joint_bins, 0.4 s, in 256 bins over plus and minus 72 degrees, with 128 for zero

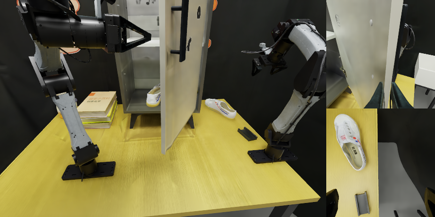R joints -13 77 98 -83 -5 -12, 274 -446 306, 48 -2 -87, 0 -100 2, 98. L joints -144 71 106 -54 -73 -20, -78 145 516, 33 -94 -9, -94 -34 4, 10. Camera -475 141 550, 87 -8 -49, -10 -100 -1

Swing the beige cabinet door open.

128 128 128 128 128 128 255 156 110 116 133 170 142 21
